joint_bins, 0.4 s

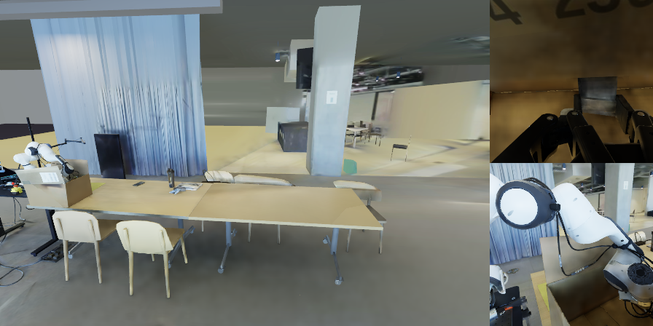R joints -18 54 6 -91 66 162 103, 743 -167 70, 53 21 -82, 5 -97 -22, 37. Camera 2949 -2300 1130, -14 95 -27, 99 14 0

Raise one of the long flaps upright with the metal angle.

129 123 126 125 124 126 134 1
